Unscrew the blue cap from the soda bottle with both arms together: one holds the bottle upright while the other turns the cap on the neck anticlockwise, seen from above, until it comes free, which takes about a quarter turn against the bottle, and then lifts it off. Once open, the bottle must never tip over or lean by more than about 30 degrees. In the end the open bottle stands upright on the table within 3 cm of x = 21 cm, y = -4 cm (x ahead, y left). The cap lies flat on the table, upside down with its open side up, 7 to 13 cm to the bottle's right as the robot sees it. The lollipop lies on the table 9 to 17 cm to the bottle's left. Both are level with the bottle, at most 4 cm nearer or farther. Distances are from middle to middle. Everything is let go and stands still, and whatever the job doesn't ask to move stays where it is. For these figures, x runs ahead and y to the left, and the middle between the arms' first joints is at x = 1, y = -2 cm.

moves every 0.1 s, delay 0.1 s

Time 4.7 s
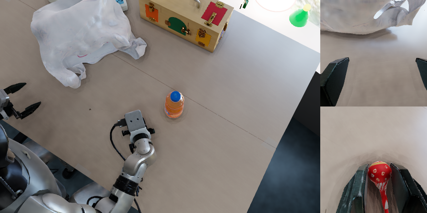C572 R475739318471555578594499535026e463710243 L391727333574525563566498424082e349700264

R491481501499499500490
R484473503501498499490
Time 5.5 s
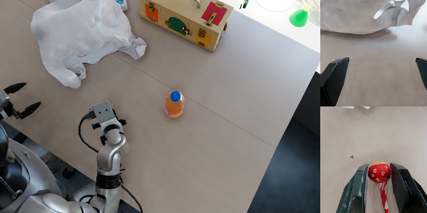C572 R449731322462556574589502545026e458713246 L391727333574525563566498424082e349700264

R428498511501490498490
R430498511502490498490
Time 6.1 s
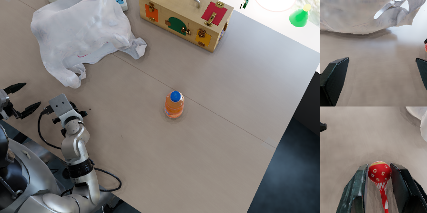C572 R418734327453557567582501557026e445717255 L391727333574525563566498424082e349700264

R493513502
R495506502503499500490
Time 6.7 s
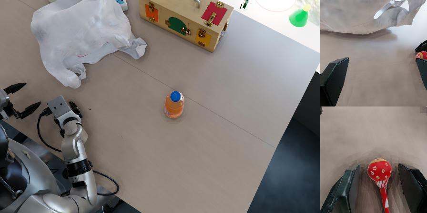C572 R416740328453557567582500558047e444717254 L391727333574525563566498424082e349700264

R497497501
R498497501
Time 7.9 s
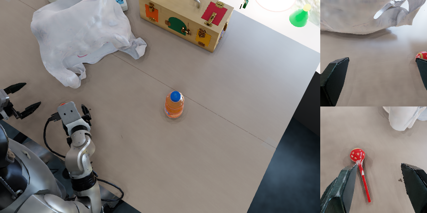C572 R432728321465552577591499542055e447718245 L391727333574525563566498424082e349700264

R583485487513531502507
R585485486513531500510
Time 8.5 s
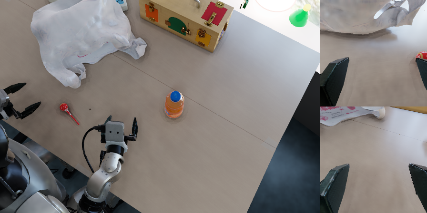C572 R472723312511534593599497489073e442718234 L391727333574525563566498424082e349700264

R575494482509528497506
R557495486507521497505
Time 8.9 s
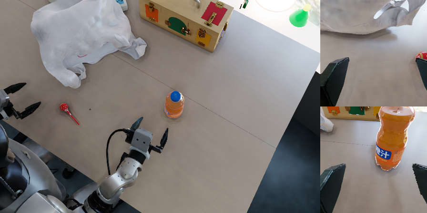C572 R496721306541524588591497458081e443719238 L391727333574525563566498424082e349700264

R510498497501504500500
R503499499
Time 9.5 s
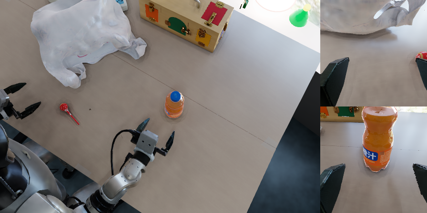C572 R499721305544523587589498455081e443719238 L391727333574525563566498424082e349700264

hold
hold
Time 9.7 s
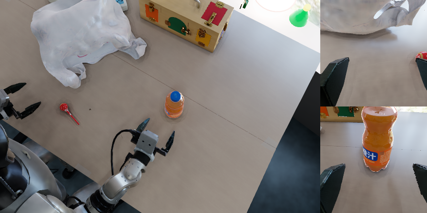C572 R499721305544523587589498455081e443719239 L391727333574525563566498424082e349700264

hold
hold
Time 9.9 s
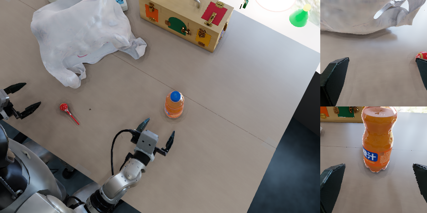C572 R499721305544523587589498455081e443719239 L391727333574525563566498424082e349700264

hold
R503501504
R505502508
R510506517
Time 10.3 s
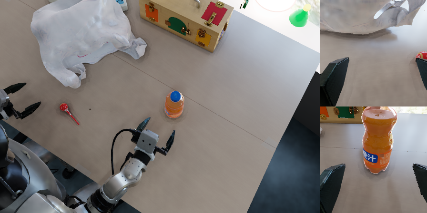C572 R499720306544522587589498455081e444718239 L391727333574525563566498424082e349700264

R514509523
R517512530
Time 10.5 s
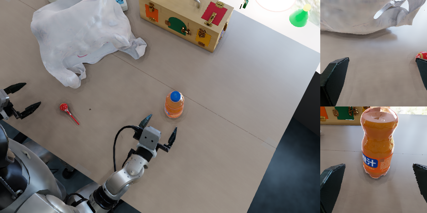C572 R501720309544522587589498455081e446718242 L391727333574525563566498424082e349700264

R518514532
R517514529
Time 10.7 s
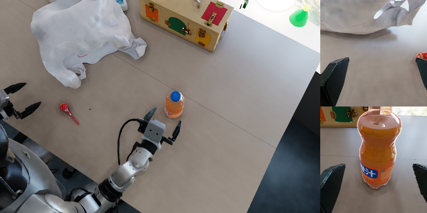C572 R504721315544521587589499455081e449717246 L391727333574525563566498424082e349700264

R514514525
R509511516
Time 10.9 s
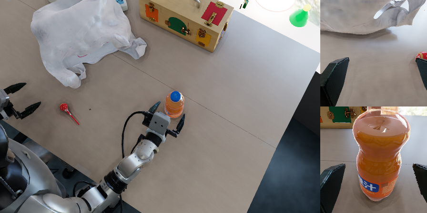C572 R508723321544522587589499455081e452715252 L391727333574525563566498424082e349700264

R505507510
R502503505499500499460
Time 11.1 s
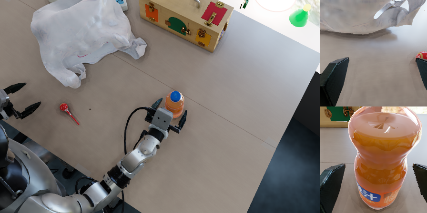C572 R509725323544523587589499455081e454714253 L391727333574525563566498424082e349700264

R501500503500500498460
R500499502500499498460
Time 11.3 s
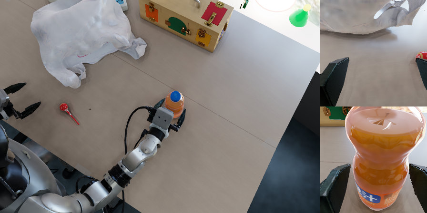C572 R509725323544523587589499455064e454714254 L391727333574525563566498424082e349700264

R500499502500499499460
R500499502500499499460
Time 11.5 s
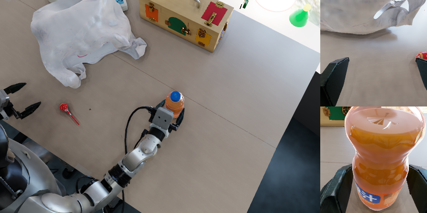C572 R509725323544523587589499455059e454714254 L391727333574525563566498424082e349700264

R500499502500500499460
hold
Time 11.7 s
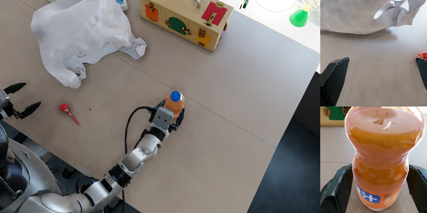C572 R509725324544523587589499455059e454714254 L391727333574525563566498424082e349700264

hold
hold
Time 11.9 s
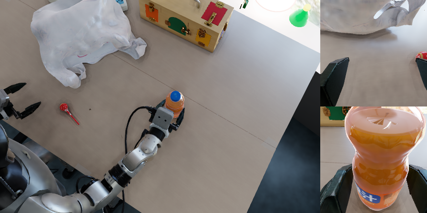C572 R509725324544523587589498455059e454714254 L391727333574525563566498424082e349700264

hold
R499496501
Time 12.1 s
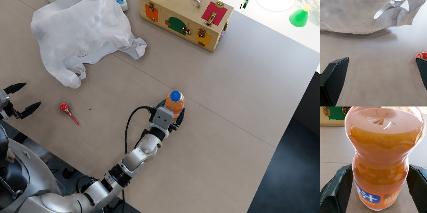C572 R509725324544523587589498455059e454714254 L391727333574525563566498424082e349700264

R498492500
R488488498500496500490
R478483497501493499490
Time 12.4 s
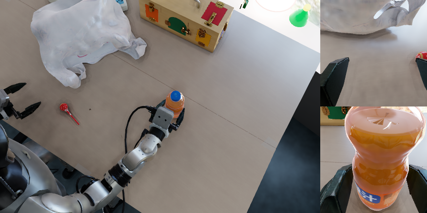C572 R509725323545524586589498454059e454714253 L391727333574525563566498424082e349700264

R460483495502487499490
R447484494503483499490
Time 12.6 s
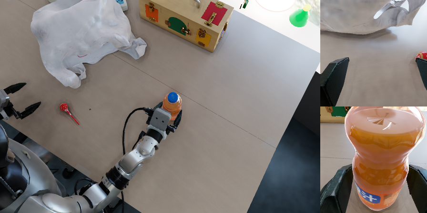C572 R506724321542526587590497457059e452715251 L391727333574525563566498424082e349700264

R437487493504480499490
R433487494504479499490
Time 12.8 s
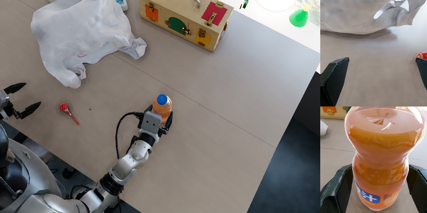C572 R497724319533527590594497466059e449717247 L391727333574525563566498424082e349700264

R432487494505478499490
R432487493504479499490
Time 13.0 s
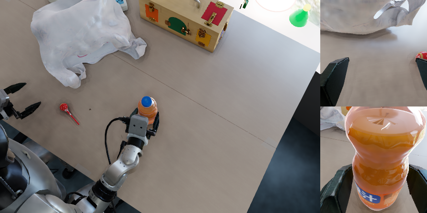C572 R483723318519526595598498480059e444718241 L391727333574525563566498424082e349700264

R437491492504480500490
R442494492504482500490
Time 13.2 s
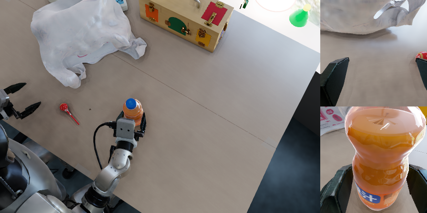C572 R472723316508525596600498492059e441719236 L391727333574525563566498424082e349700264

R458500494503487499490 L505499497500502500500
R470503497503491499490 L511499495501505500500
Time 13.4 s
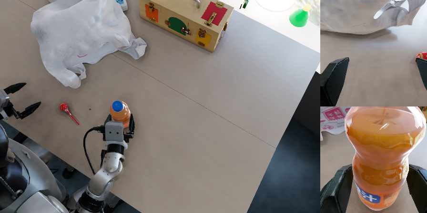C572 R466724315502526597600499499059e439718234 L391727333574525563565498424082e349700264

R484502500503495499490 L524498489501510500500
R492503500502497500490 L535498484501515500500
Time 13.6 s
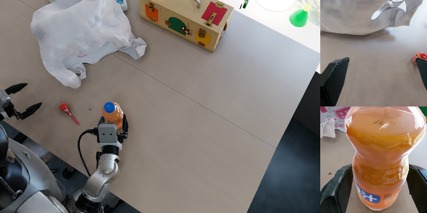C572 R461724315497525597600497504059e438718232 L393727333575524561564498423082e349700265

R496501499502499500524 L546497478501519499500
R497500499502499501524 L551498475500521499500
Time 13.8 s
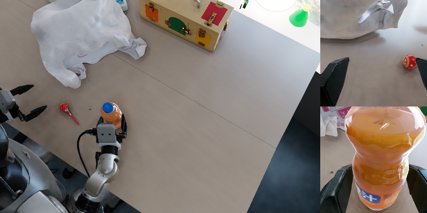C572 R461725315496524597600497505061e437718232 L401726330582523552554499416082e349702267

R498499498501500501520 L553498474500522499500
R498504497 L553498473500522500500
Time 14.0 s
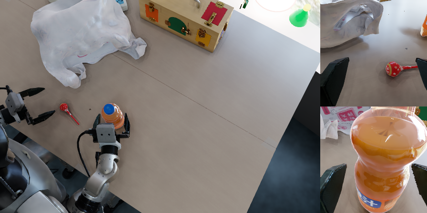C572 R461724316496522598600495505079e437718232 L408726327587523545546498411082e350704269

R498502492 L552498472500522500500
R498501487 L552499472500522500500
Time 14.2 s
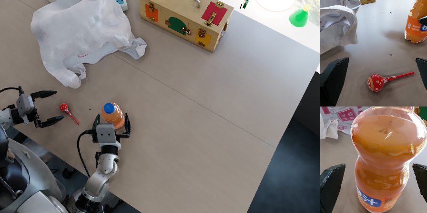C572 R461724315496522597600496505081e437718232 L417726323592522533534499406082e351707273

R500494477500499502500 L548499473500521500500
R504489470500498501500 L544500474499519500500
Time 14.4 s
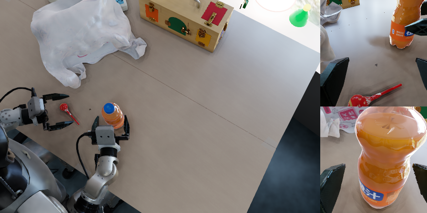C572 R460724313496523597600496505081e437718230 L426725320595521522522499403082e353710278

R508482466500497501500 L532501479499514500500
R511478466500496501500 L523501484499511500500
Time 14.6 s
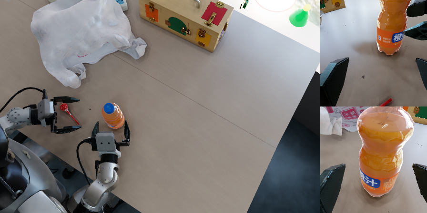C572 R461722308494523597600496507081e436716226 L433725316597521512512499401082e355713282

R511480473500496502500 L512503490499506501500
R510484480500497502500 L507500494500503500500
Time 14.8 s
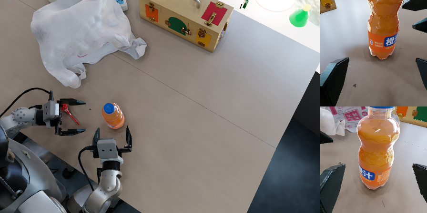C572 R462718303491522597599496510081e438715222 L436725314598521507507498400082e357715284

R506492488 L503500497
R504497493 L502499498
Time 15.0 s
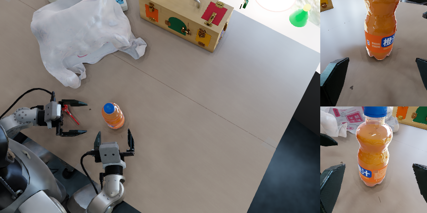C572 R464715300489522597599496512081e439714221 L437725314597522505506498400082e358715284

R502500496 L502499498
R501502497 L502498498
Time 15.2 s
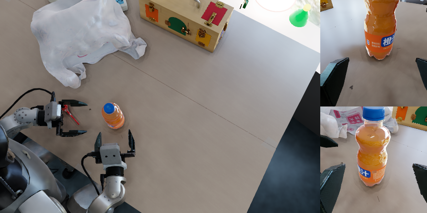C572 R464715300489522597599497512081e439714221 L437726314597522505506498400082e358715284

R501502497 L502498498
R501502497 L502498499
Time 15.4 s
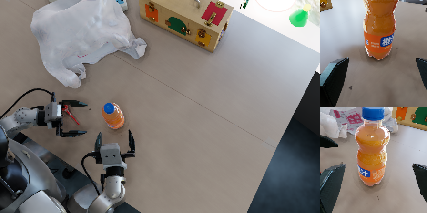C572 R464715299489522597599497512081e439714221 L437726313597522505506498400082e358715284

R501502497 L501499500
R500502498
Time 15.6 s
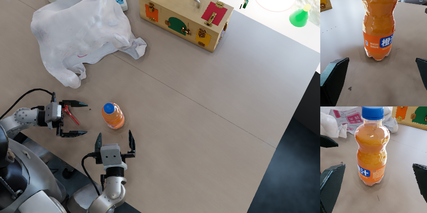C572 R465715299489522597599497512081e439714220 L437725313598521505505498400082e358715284

hold
hold
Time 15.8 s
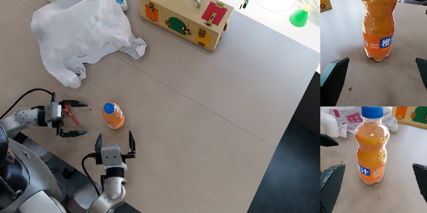C572 R465715299489522597599498512081e439714220 L437725313598521505505498400082e358715284

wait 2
R500496500501498495500 L505501501
R500492500501497489500 L510502501
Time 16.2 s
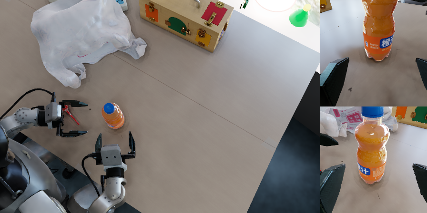C572 R464715299489522597599497512081e439714220 L437725313598521505505499400082e358716285

R501482499503495476500 L521506501
R501474499505493467500 L528509502
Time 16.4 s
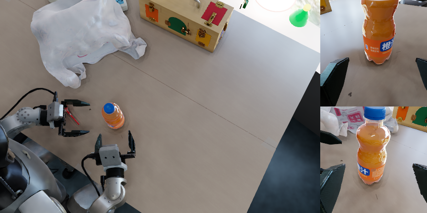C572 R464714299489523597599490514081e440713219 L440725314598520504505499400082e360717286

R501467499507491458496 L535512502
R502464499507491453500 L537514501499501503500
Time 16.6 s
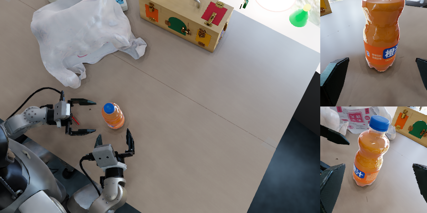C572 R464709298488522597594471519080e443712218 L445725315598519505505500400082e365719288

R503461499508491449495 L534514501499501503500
R503461498508491449500 L529513500
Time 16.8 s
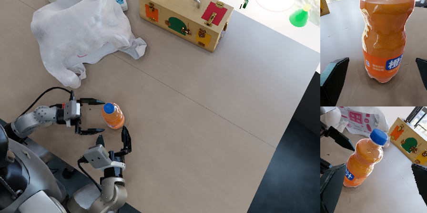C572 R464703298488522597581445523077e446710217 L452727315598520505505499400082e370721290

R503461498508491449500 L519511499
R503461497508492449500 L512507499
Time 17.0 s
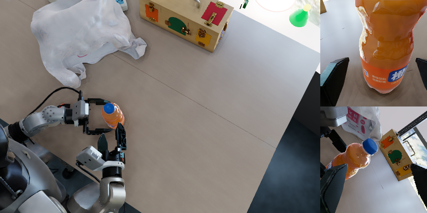C572 R464696298488521597559423524075e450708216 L457729315598521504505499400082e375721291

R503464498508493449494 L505503499500500501460
R503468498508493449494 L503500500500500500460
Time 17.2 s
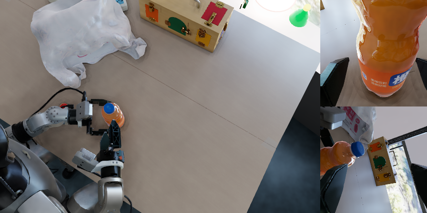C572 R463689297489520597532408523074e454706216 L458730315597522504505498400076e376722292

R503475500508493449494 L502499499500500500460
R504481502508494450500 L502499499500500499460
